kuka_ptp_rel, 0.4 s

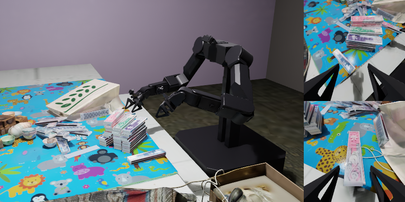R joints -16 30 19 -80 -32 8 34, 527 -274 50, 76 25 -59, 33 -95 2, 77. L joints 34 -45 -23 92 59 -18 -63, 520 279 233, 57 -42 -71, -60 -80 -1, 72. Camera 1076 1686 853, -32 -88 -34, -94 34 0

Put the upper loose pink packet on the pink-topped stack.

R: PTP_REL {A1 -0.11, A2 -0.59, A3 0.24, A4 1.63, A5 0.56, A6 0.26, A7 -1.20}
R: GRIP(77.8)
L: GRIP(71.8)
